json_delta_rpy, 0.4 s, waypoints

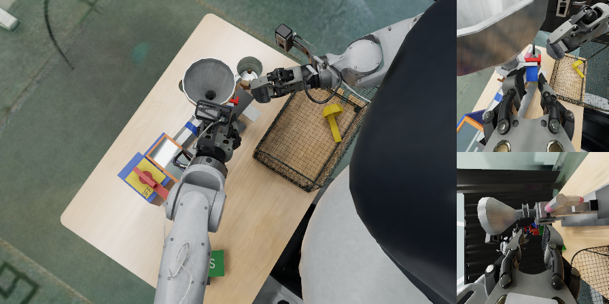R 343 -202 279, 74 65 -18, -13 -12 -98, 37. L 358 -105 288, 28 -84 -47, -95 -32 0, 23. Camera 220 101 1107, 11 -17 -98, -84 -54 0

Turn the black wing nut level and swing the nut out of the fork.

{"right": {"position": {"x": 22.5, "y": 12.0, "z": 0.3}, "rotation": {"roll": 0.3, "pitch": -0.5, "yaw": 4.7}}, "left": {"position": {"x": -0.5, "y": -0.7, "z": 0.1}, "rotation": {"roll": -0.1, "pitch": 0.0, "yaw": 1.3}, "grip": 0.00}}
